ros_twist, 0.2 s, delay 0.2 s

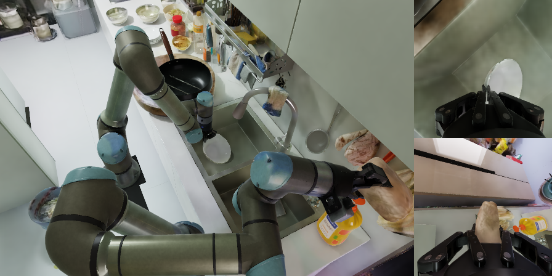R 473 -414 738, 82 -41 -41, -37 18 -91, 54. L 452 331 120, -1 0 -100, 67 -75 0, 5. Camera -28 -479 1334, 32 53 -79, 85 -52 0

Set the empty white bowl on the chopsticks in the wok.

right_twist: {linear: {x: 0.000, y: 0.000, z: 0.000}, angular: {x: 0.00, y: 0.00, z: 0.00}}
right_gripper: {position: 0.020}
left_twist: {linear: {x: 0.008, y: 0.002, z: 0.019}, angular: {x: 0.00, y: 0.00, z: 0.00}}
left_gripper: {position: 0.000}
